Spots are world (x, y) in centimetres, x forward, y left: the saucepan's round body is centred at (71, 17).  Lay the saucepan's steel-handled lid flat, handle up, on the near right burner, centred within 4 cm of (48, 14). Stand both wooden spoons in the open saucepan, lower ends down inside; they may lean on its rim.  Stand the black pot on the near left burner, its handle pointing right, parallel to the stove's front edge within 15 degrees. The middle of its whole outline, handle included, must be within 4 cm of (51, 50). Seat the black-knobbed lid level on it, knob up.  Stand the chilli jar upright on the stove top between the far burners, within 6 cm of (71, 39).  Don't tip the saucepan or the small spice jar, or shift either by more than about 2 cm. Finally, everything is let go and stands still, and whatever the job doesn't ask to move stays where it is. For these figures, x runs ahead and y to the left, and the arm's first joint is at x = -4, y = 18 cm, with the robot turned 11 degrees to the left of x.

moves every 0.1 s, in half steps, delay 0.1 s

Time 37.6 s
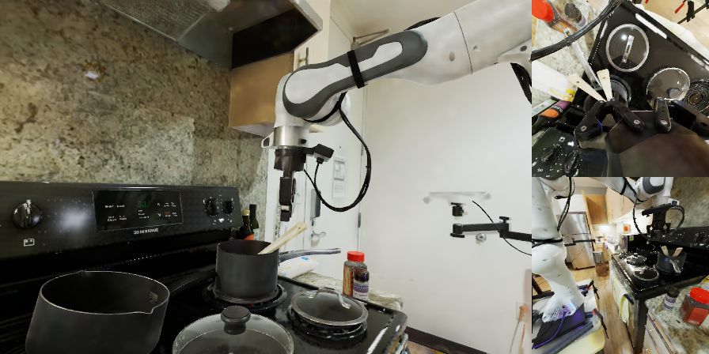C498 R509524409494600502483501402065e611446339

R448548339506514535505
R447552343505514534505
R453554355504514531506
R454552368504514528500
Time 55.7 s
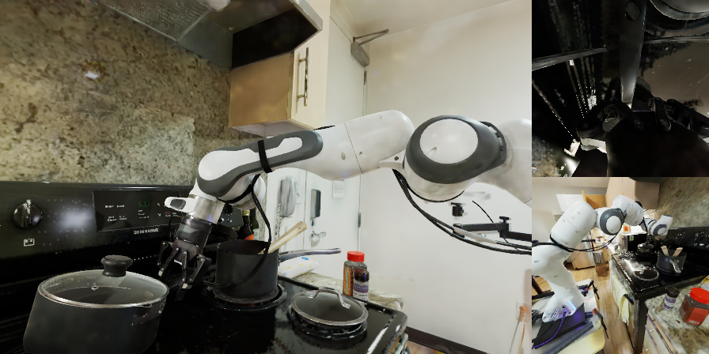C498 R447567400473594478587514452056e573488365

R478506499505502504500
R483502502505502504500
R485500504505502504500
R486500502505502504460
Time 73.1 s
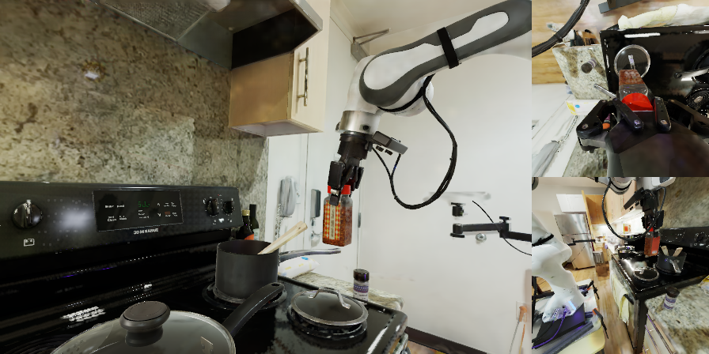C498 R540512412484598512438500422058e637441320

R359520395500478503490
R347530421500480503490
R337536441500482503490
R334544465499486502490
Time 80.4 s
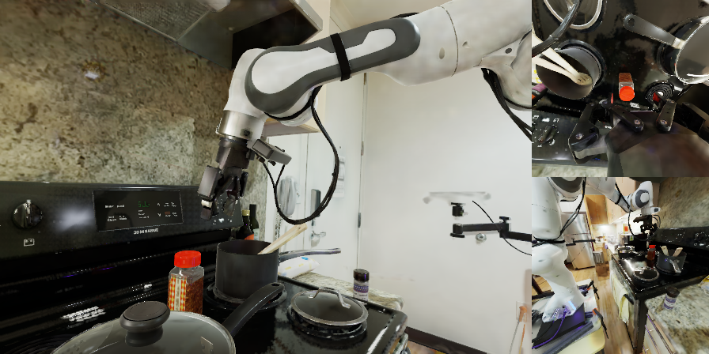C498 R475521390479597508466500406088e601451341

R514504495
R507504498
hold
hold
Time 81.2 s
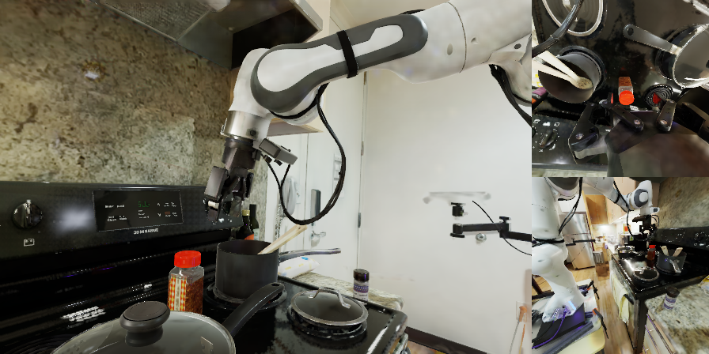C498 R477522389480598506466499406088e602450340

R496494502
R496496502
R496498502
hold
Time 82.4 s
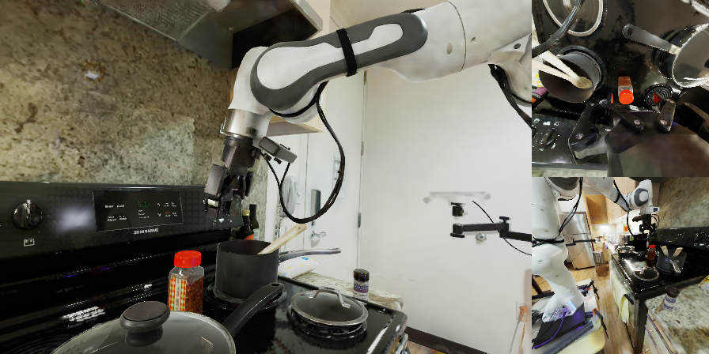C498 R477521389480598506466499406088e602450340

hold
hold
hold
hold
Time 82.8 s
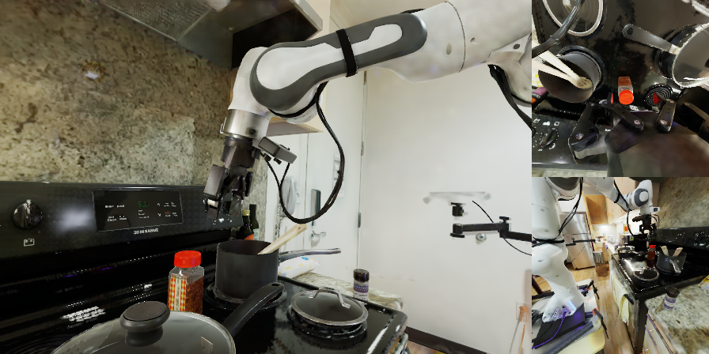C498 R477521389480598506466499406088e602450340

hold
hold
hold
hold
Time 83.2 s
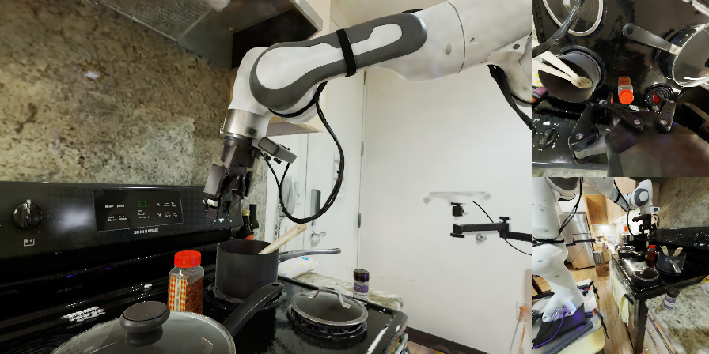C498 R477521389480598506466499406088e602450340

hold
hold
hold
hold
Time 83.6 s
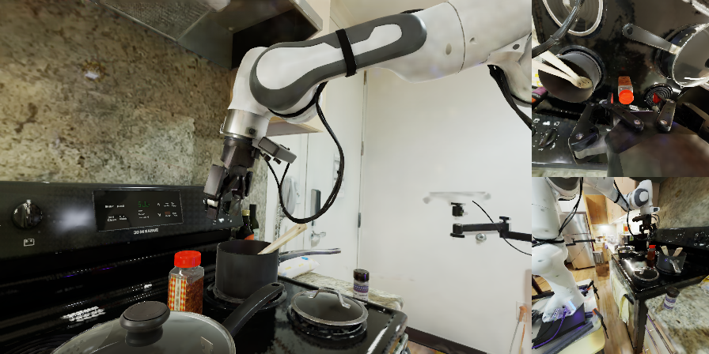C498 R477521389480598506466499406088e602450340

done
